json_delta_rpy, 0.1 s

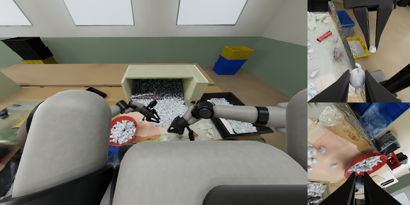R 300 -36 181, -3 59 -80, -83 44 36, 11. L 361 28 196, -43 -82 -38, -90 37 23, 19. Base. Camera 60 59 678, 69 0 -72, 0 -100 0

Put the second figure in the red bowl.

{"right": {"position": {"x": 0.8, "y": 0.4, "z": 0.9}, "grip": 0.00}, "left": {"position": {"x": -3.1, "y": -2.9, "z": 6.4}, "rotation": {"roll": -1.4, "pitch": 1.4, "yaw": 0.4}, "grip": 0.00}}
